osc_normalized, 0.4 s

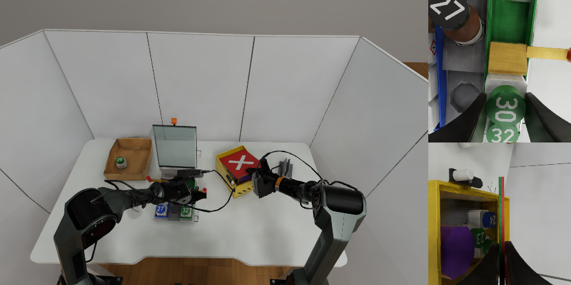R 409 -197 153, 62 68 -39, 36 19 91, 4. L 314 54 96, 34 0 -94, 3 -100 1, 33. Camera -103 -45 923, 65 -1 -76, 1 -100 2

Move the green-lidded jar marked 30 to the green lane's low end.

[-0.004, 0.002, -0.001, 0.000, -0.008, -0.002, 1.00, -0.118, 0.041, 0.328, -0.050, 0.003, -0.011, 1.00]
